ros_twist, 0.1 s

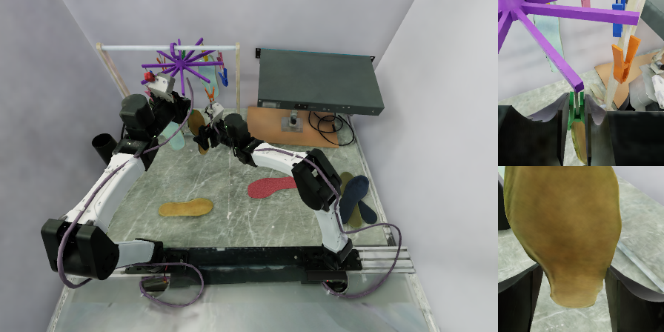R 428 164 192, 54 83 -15, 83 -55 -10, 60. L 431 189 349, 91 -41 -2, -41 -91 1, 13. Camera -123 6 856, 52 -3 -85, -2 -100 2

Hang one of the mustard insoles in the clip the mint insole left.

right_twist: {linear: {x: 0.000, y: 0.000, z: 0.000}, angular: {x: -0.03, y: 0.03, z: 0.00}}
right_gripper: {position: 0.020}
left_twist: {linear: {x: 0.000, y: 0.000, z: 0.000}, angular: {x: 0.00, y: 0.00, z: 0.00}}
left_gripper: {position: 0.000}
